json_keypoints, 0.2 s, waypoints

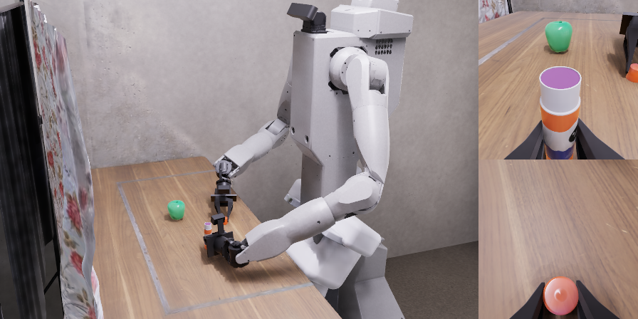R 452 6 18, 21 68 -70, 96 -29 0, 26. L 562 179 45, 20 -96 -17, -98 -20 0, 26. Camera 981 1716 918, -31 -89 -34, -94 33 0
{"right": {"points": [426.9, -75.6, 102.5, 429.8, 13.1, 18.5, 474.0, -0.5, 18.5]}, "left": {"points": [538.4, 294.4, 65.8, 539.7, 174.0, 45.0, 585.0, 183.4, 44.9]}}

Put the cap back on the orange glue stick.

{"right": {"points": [425.7, -73.5, 101.9, 441.3, 11.4, 17.9, 460.5, 5.5, 18.0]}, "left": {"points": [538.4, 294.4, 65.8, 552.6, 176.6, 45.1, 572.2, 180.7, 45.0]}}
